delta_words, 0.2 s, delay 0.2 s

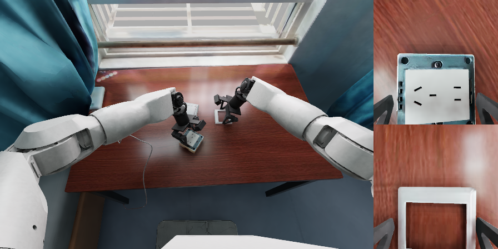R 186 806 494, -41 91 -11, 0 12 99, 89. L 14 779 363, 33 87 -36, -54 -15 -83, 89. Base. Head 0 61. Camera 824, 0 88 48, 100 0 0

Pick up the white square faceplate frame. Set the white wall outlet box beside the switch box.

R right 3 down 1 near 10 tipaway 2 open 1 L down 3 near 10 tipright 1 open 1 B500500500 E500501
